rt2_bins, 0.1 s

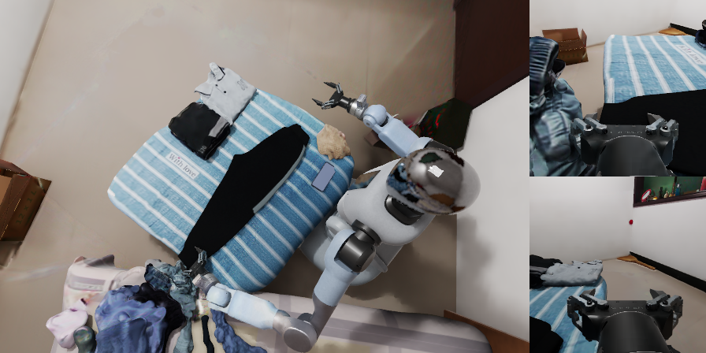R 506 -318 161, 96 12 -25, 13 -99 0, 103. L 442 665 20, 80 2 -60, 3 -100 0, 95. Camera 238 373 1414, 13 -16 -98, -74 -67 1

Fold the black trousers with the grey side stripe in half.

0 128 128 128 128 128 128 0 128 129 128 128 127 129 125
